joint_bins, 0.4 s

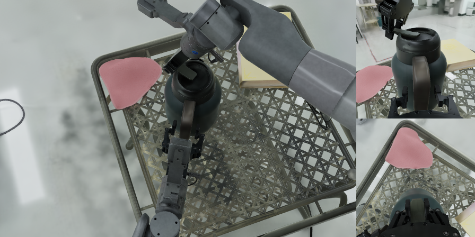R joints 89 20 -94 -51 89 61 4, 640 -94 220, 34 22 -91, 55 -83 1, 24. L joints -5 7 39 -94 -10 15 7, 499 -74 151, 84 -50 -20, -51 -86 0, 47. Camera 132 83 1122, 38 -14 -92, -35 -94 0

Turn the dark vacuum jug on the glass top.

128 128 128 128 128 128 128 141 128 128 128 128 128 128 128 0
